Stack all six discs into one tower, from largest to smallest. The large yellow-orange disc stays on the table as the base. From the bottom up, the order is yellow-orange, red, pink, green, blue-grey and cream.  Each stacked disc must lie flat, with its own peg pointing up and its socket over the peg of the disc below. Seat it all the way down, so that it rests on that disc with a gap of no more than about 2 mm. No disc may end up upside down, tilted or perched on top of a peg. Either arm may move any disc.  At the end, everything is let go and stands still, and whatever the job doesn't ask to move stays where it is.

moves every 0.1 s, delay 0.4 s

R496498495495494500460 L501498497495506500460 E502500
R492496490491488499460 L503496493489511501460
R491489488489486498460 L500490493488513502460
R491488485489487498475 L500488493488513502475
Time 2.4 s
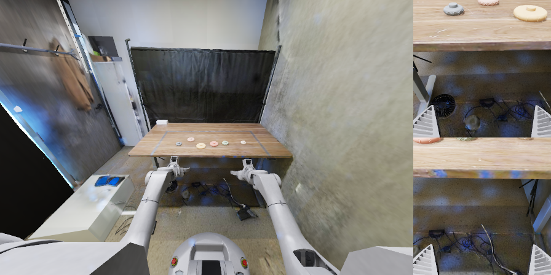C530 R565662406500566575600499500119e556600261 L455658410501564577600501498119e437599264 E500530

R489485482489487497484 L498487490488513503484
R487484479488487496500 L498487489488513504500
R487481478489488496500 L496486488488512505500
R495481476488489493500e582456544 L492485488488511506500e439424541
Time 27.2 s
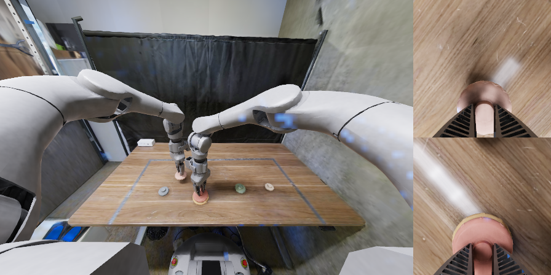C530 R494650351500600500567500574024e556529323 L461643381499600500565500424024e442505322 E500530

hold
hold
hold
R500493501
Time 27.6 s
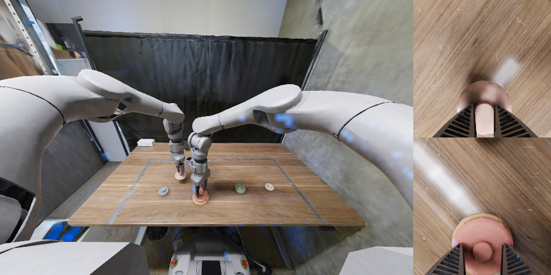C530 R494650351500600500567500574049e556528323 L461643381499600500565500424024e442505322 E500530

R500486501
R508479502 L505499496
R516476502 L510498491
R527483505 L514496487
R533492507 L514496486
R530496506 L512497488
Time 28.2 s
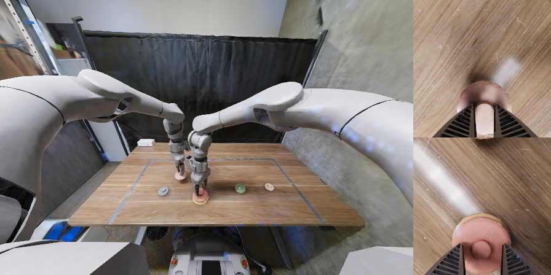C530 R495646352500600500567500574049e558526323 L461643381499600500565500424024e441505322 E500530

R532498505 L513497487
R535500506 L516496484e504490498
R538500507 L517496483e505489498
R524499504 L512496493
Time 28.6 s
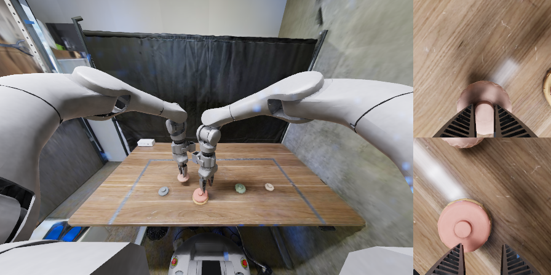C530 R506642354500600500567500574049e567521323 L467642376499600500565500424024e441503322 E500530

R525499503 L514496491
R532500505 L521495485
R539500506 L524495481
R525499503 L515496488
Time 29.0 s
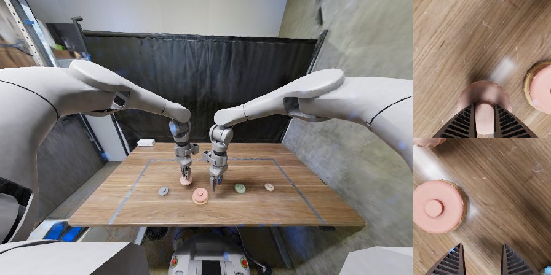C530 R518642356500600500567500574049e578520322 L472641370499600499565500424024e441500321 E500530

R525499503 L516496489
R532500505 L521495485e509490498
R538500505 L525495481e511489498
R524499502 L514496490
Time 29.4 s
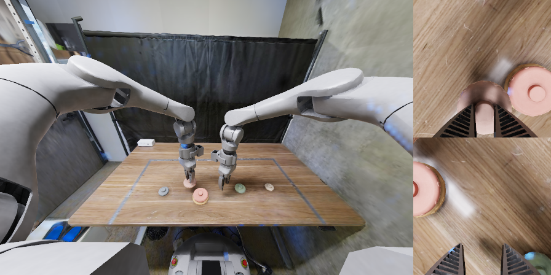C530 R530643358500600500567500574049e586520320 L479639364499600499565500424024e442498320 E500530

R523499503 L512498490
R526500504e512493495 L514498488
R526500503e512492494 L514498488
R516497507 L512498491
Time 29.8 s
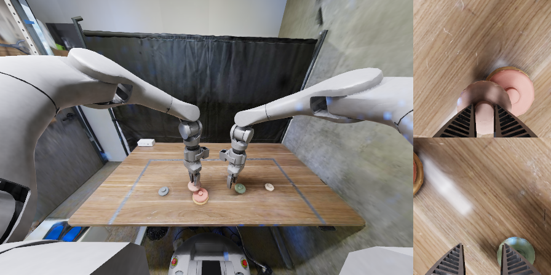C530 R541644360500600500567500574049e593520318 L486638358499600499565500424024e445495320 E500530

R510498504 L508499495
R509499502 L505502497
R509499503 L505504497
R509498503 L505505496
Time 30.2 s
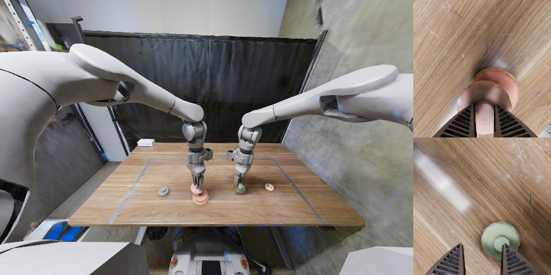C530 R551644362501600500567500574049e597519316 L491637353499600499565500424023e447494319 E500530

R507498503 L503505496
R505499502 L502504497
R504499502 L502504497
R505499502e500493499 L502504497
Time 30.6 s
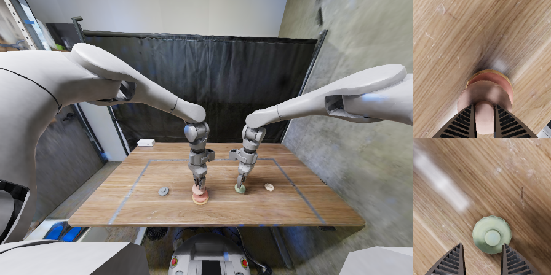C530 R555644362501600500567500574049e599518315 L493638352499600500565500424023e448494320 E500530

R505499502e500493499 L502504497
R502496504 L502504497
R501497502 L501503497
L501502498
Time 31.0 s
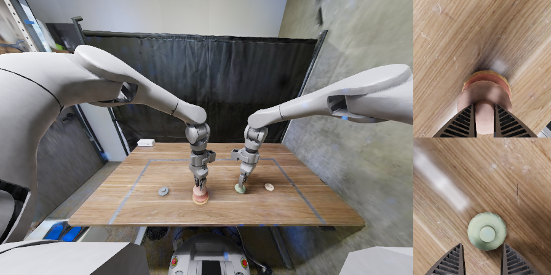C530 R558645362501600499567500574049e600518314 L494639352499600500565500424023e448495320 E500530

hold
hold
hold
hold
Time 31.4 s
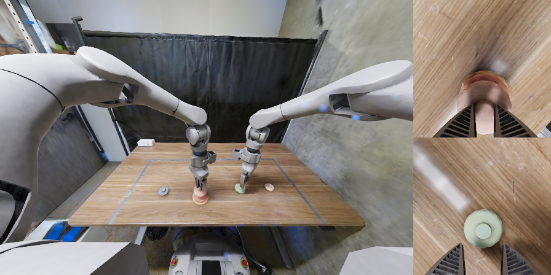C530 R558644363500600500567500574049e600517314 L494640351499600500565500424023e449495320 E500530

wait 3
R498503502 L499501501
R496506503 L499503501
R495510504 L499504501
R493511505 L499505502
R493512504 L499505502
R494513503 L500504501
R496510501 L500502500
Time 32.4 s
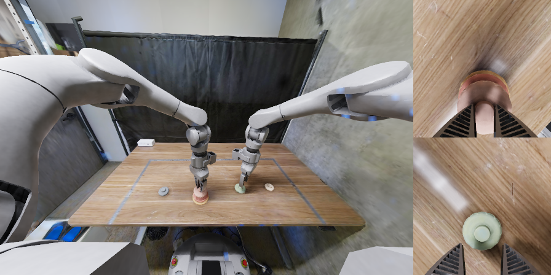C530 R558646364501600500567499574049e599518315 L494641351499600500565500424023e449496320 E500530

R497508500 L500503500
R497508500 L500504500
R498508500 L500503500
R498507500 L500503500
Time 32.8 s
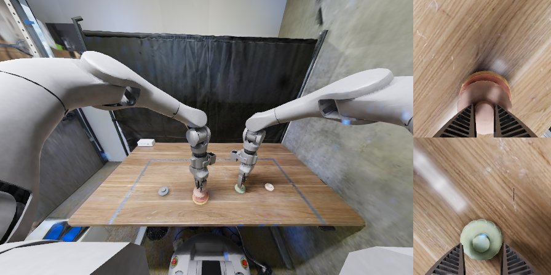C530 R556649366501600500567499574049e597520316 L494642351499600500565500424023e449497321 E500530

R498507500 L500503500
R499506499 L500504500
R499506499 L500504501
R499506499 L500505501
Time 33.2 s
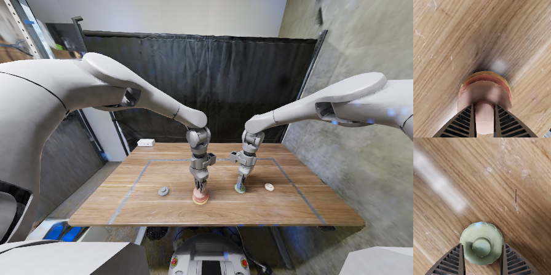C530 R556652366500600500567499574049e596522316 L494643351499600500565500424023e449498321 E500530

R499505499 L500503500
R500503500
hold
hold
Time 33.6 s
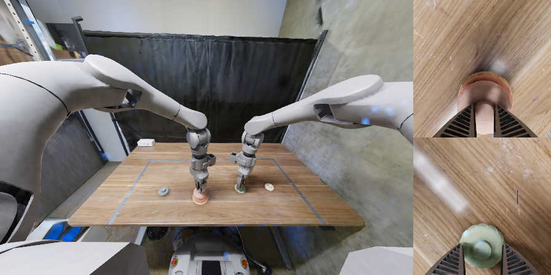C530 R555653366500600500567500574049e596523317 L494644351499600500565500424023e449499321 E500530

R499502499
R499502499
hold
hold
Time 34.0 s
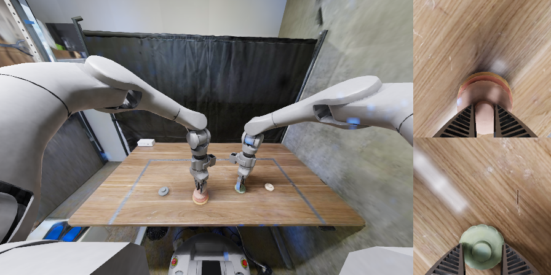C530 R555654366500600500567500574049e596523317 L494645351499600500565500424023e449499321 E500530

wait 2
R500500500500500500469 L500501500500500500527
R500500500500500500469 L500501500500500500527
R500500500500500500486 L500500500500500500517
R500500500500500500494
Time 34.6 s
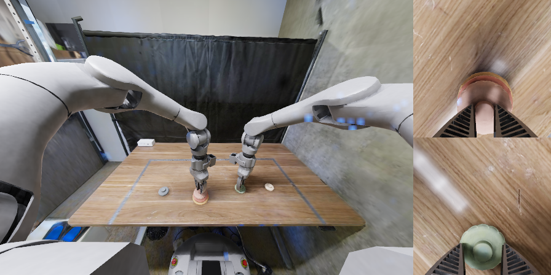C530 R555654366500600500567500574049e596524317 L494645351499600500565500424023e449499321 E500530

R500500500500500500494
R500500500500500500494
R500500500500500500504
R500494500 L500495500
